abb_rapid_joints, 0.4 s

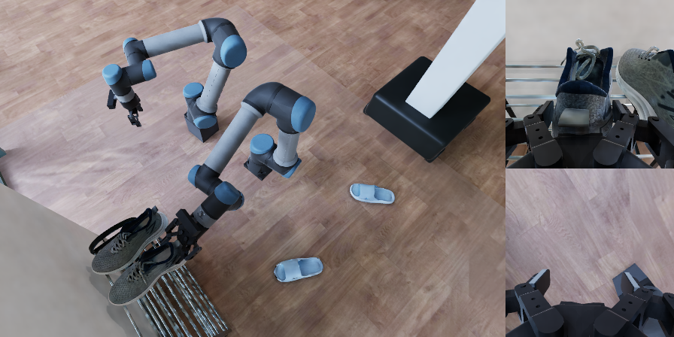R joints -204 -116 117 -89 -89 18, 329 -245 457, -3 2 -100, -67 -75 0, 85. L joints -174 -88 109 -175 -102 6, 629 399 596, 89 -11 -43, -13 -99 0, 68. Camera 586 734 1582, -34 -31 -89, -68 73 0
T_ROB_R: MoveAbsJ [-204.4,-115.7,116.9,-89.1,-89.2,17.6], vmax, fine, tool0;
T_ROB_R: g_MoveTo 85.0;
T_ROB_L: MoveAbsJ [-174.3,-88.0,109.4,-175.1,-102.0,6.0], vmax, fine, tool0;
T_ROB_L: g_MoveTo 68.3;

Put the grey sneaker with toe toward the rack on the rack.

T_ROB_L: MoveAbsJ [-174.2,-88.2,109.2,-174.4,-102.0,6.1], vmax, fine, tool0;
T_ROB_L: g_MoveTo 85.0;
